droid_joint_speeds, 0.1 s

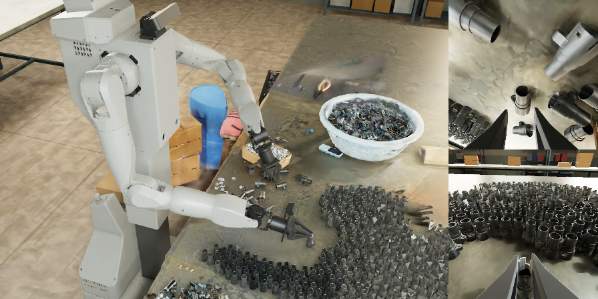R joints -12 -5 15 70 -8 2 -10, 749 -137 58, 99 4 -12, 4 -100 2, 15. L joints 42 48 -74 -104 -51 11 64, 543 153 52, 40 -2 -92, -58 76 -27, 29. Camera 899 -1446 1310, -29 77 -56, 94 35 0

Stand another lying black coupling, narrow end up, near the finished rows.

[0.01, -0.01, -0.01, 0.00, 0.00, 0.03, 0.00, 0.71, -0.04, -0.07, -0.03, 0.16, -0.05, 0.01, -0.12, 0.67]
